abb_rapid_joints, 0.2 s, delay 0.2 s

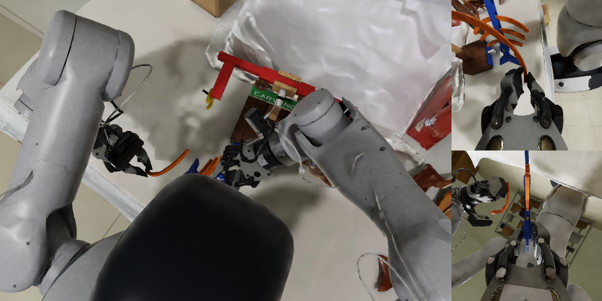R joints 33 -83 -42 -85 104 27 63, 264 79 228, -63 49 -61, -18 -85 -50, 16. L joints -36 -83 124 -122 22 21 82, 208 227 147, 0 -83 -56, -99 9 -12, 5. Camera 122 -30 1221, 19 12 -97, 54 -84 0
T_ROB_R: MoveAbsJ [33.4,-82.9,-42.3,-85.1,104.2,27.4,62.9], vmax, fine, tool0;
T_ROB_R: g_MoveTo 15.7;
T_ROB_L: MoveAbsJ [-36.0,-82.9,124.0,-121.8,22.5,21.1,82.0], vmax, fine, tool0;
T_ROB_L: g_MoveTo 5.1;

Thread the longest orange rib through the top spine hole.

T_ROB_R: g_MoveTo 0.0;
T_ROB_L: MoveAbsJ [-34.8,-81.2,115.2,-122.1,31.4,17.7,74.9], vmax, fine, tool0;
T_ROB_L: g_MoveTo 0.0;
